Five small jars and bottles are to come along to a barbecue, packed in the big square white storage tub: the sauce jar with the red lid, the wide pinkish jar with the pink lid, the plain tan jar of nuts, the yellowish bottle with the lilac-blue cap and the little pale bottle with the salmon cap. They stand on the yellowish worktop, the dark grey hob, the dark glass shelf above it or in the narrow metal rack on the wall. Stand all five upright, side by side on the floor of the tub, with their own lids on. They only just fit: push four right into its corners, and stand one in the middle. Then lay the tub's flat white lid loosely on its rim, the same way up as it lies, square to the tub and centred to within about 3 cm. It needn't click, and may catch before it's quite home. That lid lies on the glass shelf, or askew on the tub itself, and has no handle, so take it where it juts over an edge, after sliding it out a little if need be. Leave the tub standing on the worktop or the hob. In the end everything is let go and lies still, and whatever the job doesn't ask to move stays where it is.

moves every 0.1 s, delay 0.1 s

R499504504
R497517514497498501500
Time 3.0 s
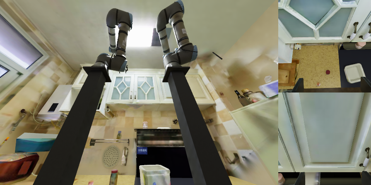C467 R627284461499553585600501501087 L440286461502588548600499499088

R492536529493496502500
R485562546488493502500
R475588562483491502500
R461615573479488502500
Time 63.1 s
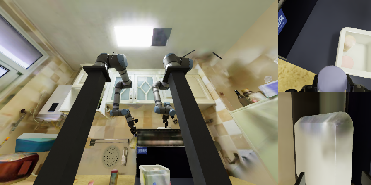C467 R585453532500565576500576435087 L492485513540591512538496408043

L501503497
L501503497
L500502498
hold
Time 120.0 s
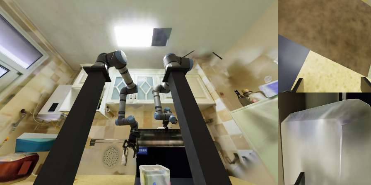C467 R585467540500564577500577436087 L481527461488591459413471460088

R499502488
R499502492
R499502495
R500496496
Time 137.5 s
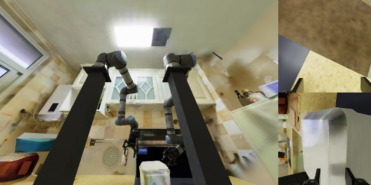C467 R557539489414549483548587509042 L481527461488591459413471460088

R520499507
R515499506
R510498505
R509480504500499500540
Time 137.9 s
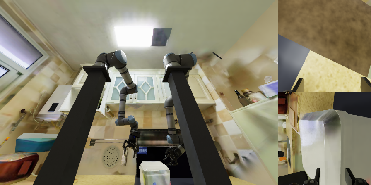C467 R561539490414549483548587509042 L481527461488591459413471460088

R510462504500499500540
R511446504500499500540
R512435504500500500540
R513429504501500500530
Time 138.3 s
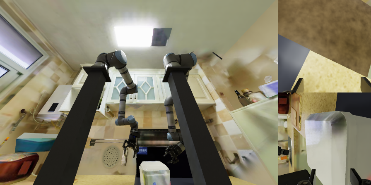C467 R563532491414548482548588509064 L481527461488591459413471460088

R514426504501500500516
R511442503501500500505
R507460503501500500505
R504476502
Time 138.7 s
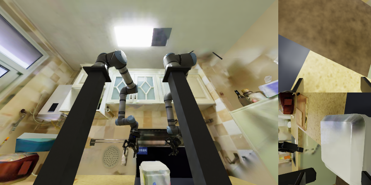C467 R566516492414548482547588509086 L481527461488591459413471460088

R502487502
R501493502
R501496502
R501497502
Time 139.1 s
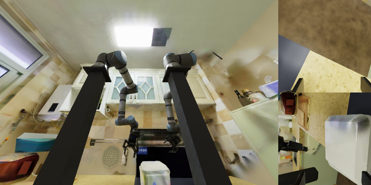C467 R567512492414548483547588509087 L481527461488591459413471460088

R501498502
hold
hold
hold
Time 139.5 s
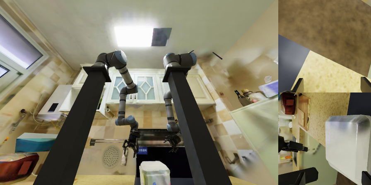C467 R567512492414548483547588510087 L481527461488591459413471460088

hold
hold
hold
hold
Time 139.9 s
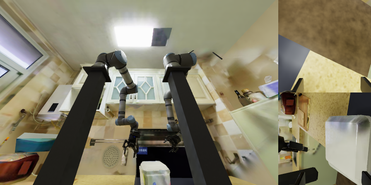C467 R567511492414548483547588510087 L481527461488591459413471460088

hold
hold
hold
hold
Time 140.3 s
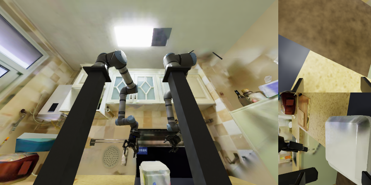C467 R567511492414548483547587510087 L481527461488591459413471460088

hold
hold
hold
hold
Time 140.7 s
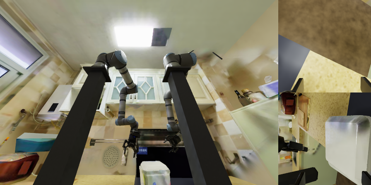C467 R567511492414548483547587510087 L481527461488591459413471460088

done
